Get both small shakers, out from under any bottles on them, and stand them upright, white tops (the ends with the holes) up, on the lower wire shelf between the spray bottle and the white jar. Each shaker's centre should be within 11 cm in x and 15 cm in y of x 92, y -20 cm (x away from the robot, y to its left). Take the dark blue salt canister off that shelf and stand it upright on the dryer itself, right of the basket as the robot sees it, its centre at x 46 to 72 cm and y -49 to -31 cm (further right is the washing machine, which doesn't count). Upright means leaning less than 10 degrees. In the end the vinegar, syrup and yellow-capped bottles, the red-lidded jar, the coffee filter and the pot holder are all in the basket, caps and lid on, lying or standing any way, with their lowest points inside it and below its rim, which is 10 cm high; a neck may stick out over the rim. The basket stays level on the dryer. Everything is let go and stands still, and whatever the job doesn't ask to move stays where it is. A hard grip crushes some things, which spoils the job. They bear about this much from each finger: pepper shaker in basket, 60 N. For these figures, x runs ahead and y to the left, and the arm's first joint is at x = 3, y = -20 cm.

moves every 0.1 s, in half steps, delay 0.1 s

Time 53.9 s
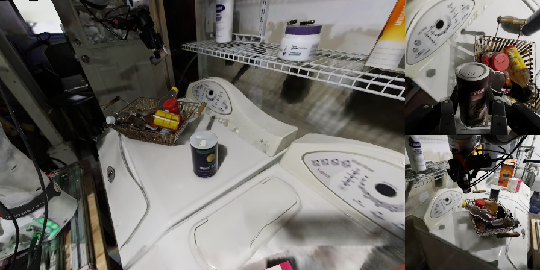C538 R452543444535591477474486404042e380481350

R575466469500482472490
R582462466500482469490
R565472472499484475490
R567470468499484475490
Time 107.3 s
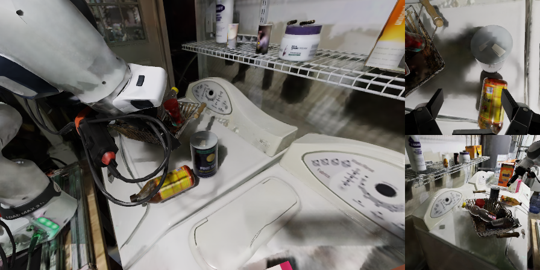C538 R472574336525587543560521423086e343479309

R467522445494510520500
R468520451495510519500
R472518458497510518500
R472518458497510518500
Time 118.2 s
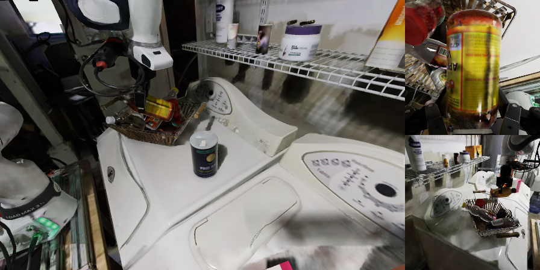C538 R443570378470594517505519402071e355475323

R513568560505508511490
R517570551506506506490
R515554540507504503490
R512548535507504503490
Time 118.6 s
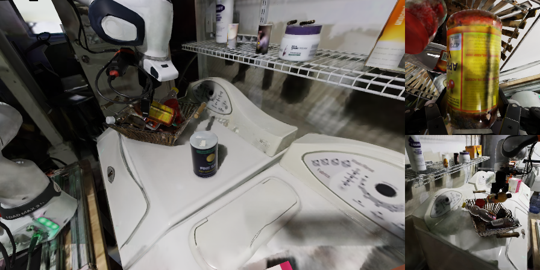C538 R443578384466593516502518402071e363475326

R510542532507504500490
R509540530507504500490
R506540529507504500490
R504538526507504500490
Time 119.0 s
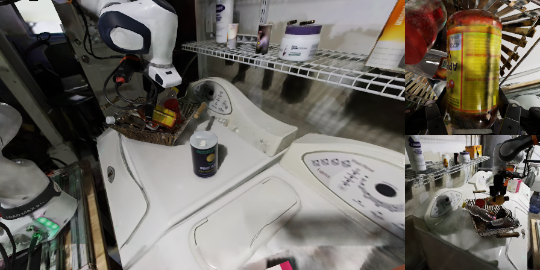C538 R444582386465592516502518402071e367475327

R503538524507504500490
R502536522507504500490
R502536522507504500490
R500534523507502500490
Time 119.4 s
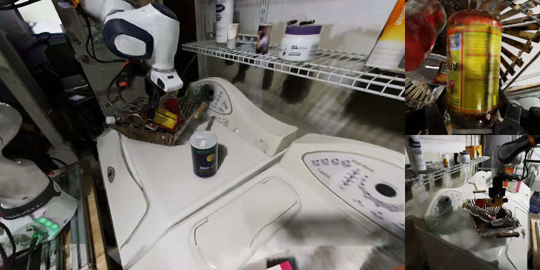C538 R445585387465592517501518402071e369475328

R501528521507502500490
R500524519507502500490
R500520519506502499490
R500516519506502499490
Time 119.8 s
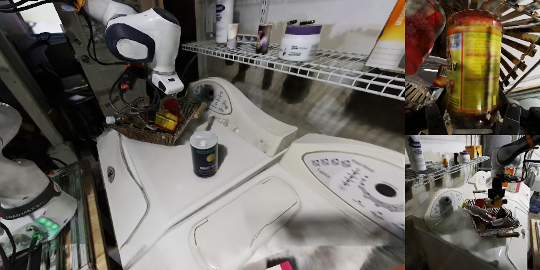C538 R445587387465592517501518402071e370475328

R499516517506502499490
R499516517507502500490
R498516513
R500512507
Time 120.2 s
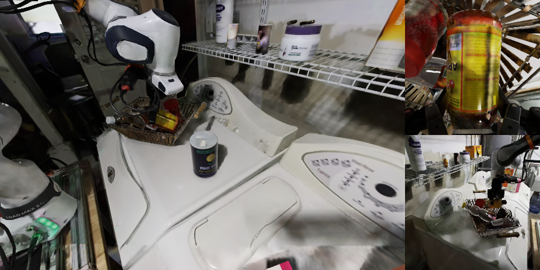C538 R445588389466592518500520402071e370475328

R501506502
hold
R503498498
R502502499
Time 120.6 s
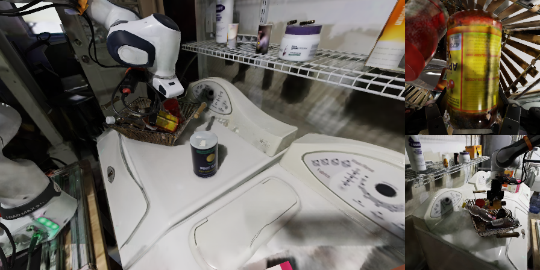C538 R445590390465592520500521402071e371475329

R501508502
R500512504
R500518504
R500520504
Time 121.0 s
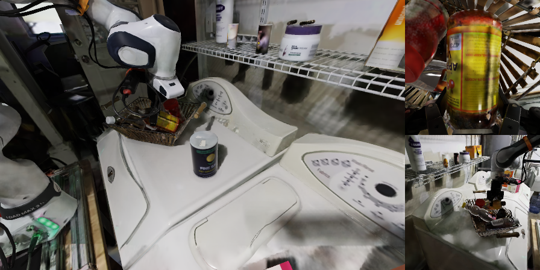C538 R445590390466592520500521402071e372475329

R500520504
R500518504
R500518504
R500520504
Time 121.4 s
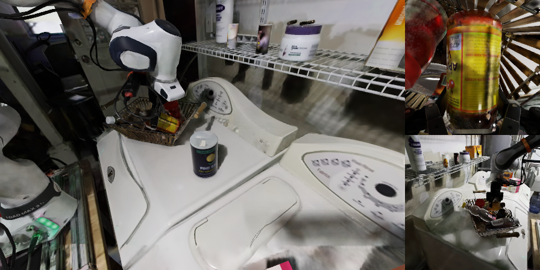C538 R445593390465592520500521402071e373476329

R501526506
R501532506
R501534506
R500500500
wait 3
R500500500500500500514
R500500500500500500513
R500500500500500500513
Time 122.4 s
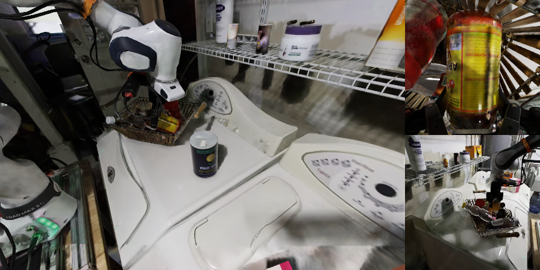C538 R445593390466592520500522402073e373476329

R500500500500500500508
R496504498
R495504496
R495504496
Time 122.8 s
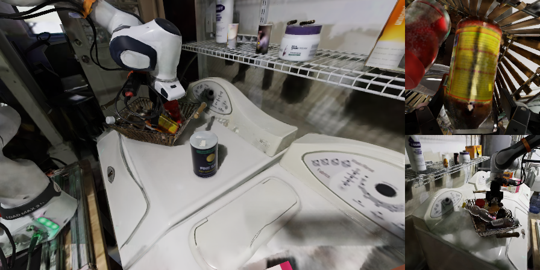C538 R446592391466592521500522402084e373476329

R495504496
R495504496
R496504498
R496504498
R500484496
R503464493
R510426489
R517390485
R519360493
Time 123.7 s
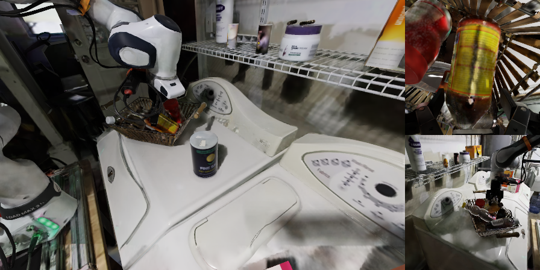C538 R446588390466591521500523403084e372475328

R516346500
R503354524493500500500
R489370544491500501500
R480396559491500501500
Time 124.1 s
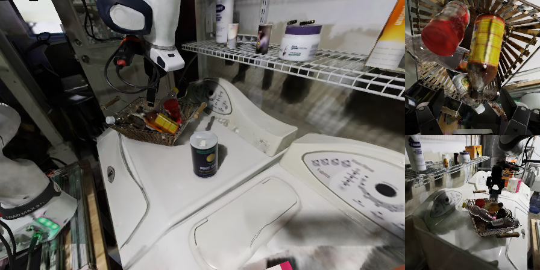C538 R447567393466591524501526403084e366475326

R475418567491502501500
R478438560491502501500
R482448551492502502500
R490466530493502504500
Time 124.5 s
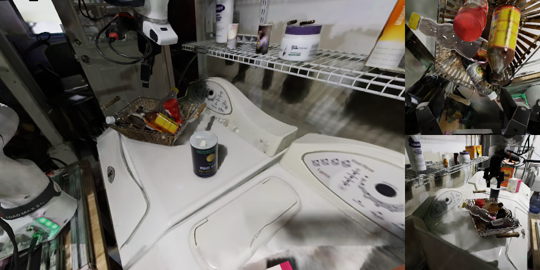C538 R443555402467592522502524403084e364475326

R498478515495502503500
R503488505495504503500
R505492504495504503500
R504494502495504503500
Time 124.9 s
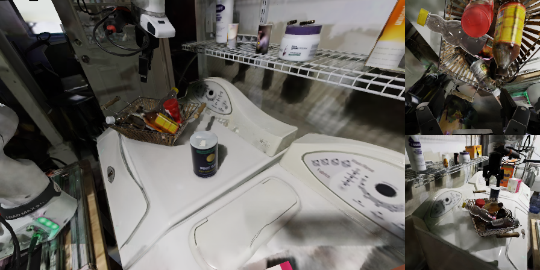C538 R442552404467592522502524403084e364475326

R504494502495502503500
R505494504
R505498504
R505500501
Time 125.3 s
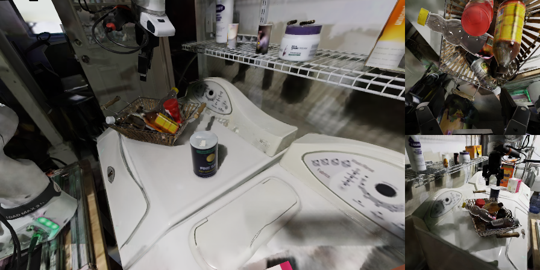C538 R442551405466592521500523403084e365475327

R505502497
R505502492
R503502493
R501500495
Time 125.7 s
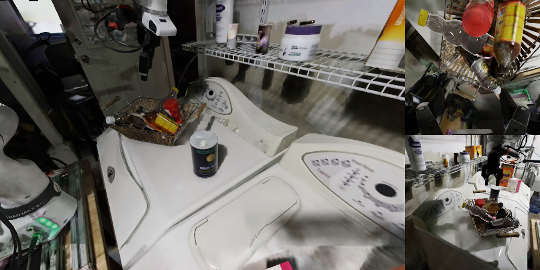C538 R442552405465591520500522402084e366475327

hold
hold
hold
hold
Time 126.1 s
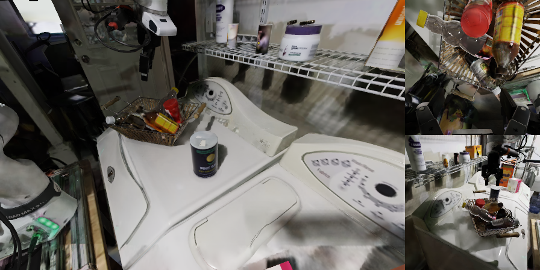C538 R443552405465592520500521402084e366475327

hold
hold
hold
hold
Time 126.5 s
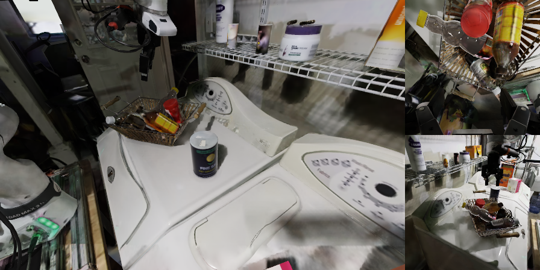C538 R443552405466592520500521402084e366475327

hold
hold
hold
hold
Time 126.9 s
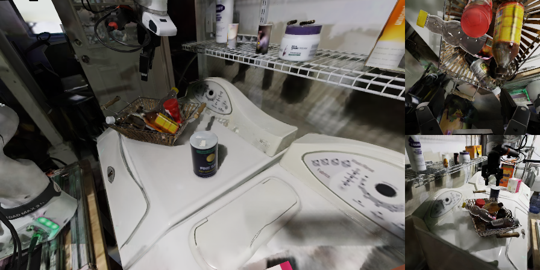C538 R443552405466592520500521402084e366475327

hold
hold
hold
hold
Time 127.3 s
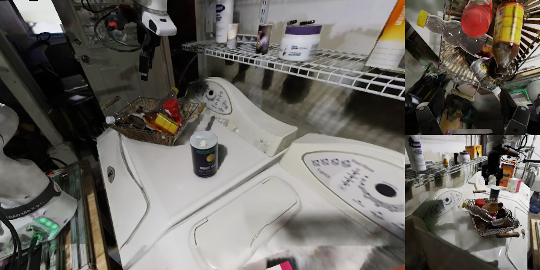C538 R443551405466592520500521402084e366475327

done
